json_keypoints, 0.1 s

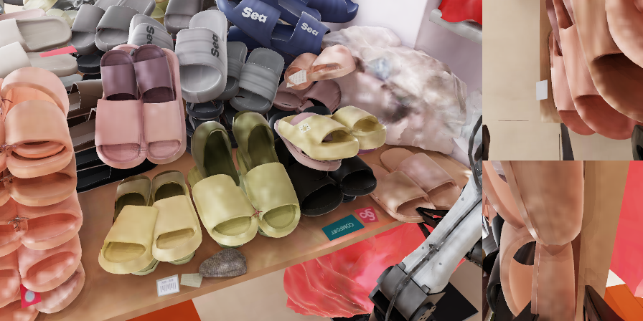R 201 -556 15, 97 13 -22, -22 -2 -98, 25. L 277 357 302, 45 -1 -89, 2 -100 3, 98. Camera -255 59 729, 71 -27 -65, -35 -94 0
{"right": {"points": [84.8, -571.6, 41.5, 205.8, -555.6, 37.1, 195.8, -556.6, -7.1]}, "left": {"points": [223.2, 358.6, 409.5, 278.2, 298.0, 303.7, 275.3, 416.2, 300.7]}}

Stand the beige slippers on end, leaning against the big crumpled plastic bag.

{"right": {"points": [86.3, -569.7, 41.7, 204.5, -552.9, 26.0, 200.3, -553.2, 6.5]}, "left": {"points": [223.1, 358.6, 409.7, 278.2, 298.0, 303.9, 275.3, 416.2, 300.8]}}
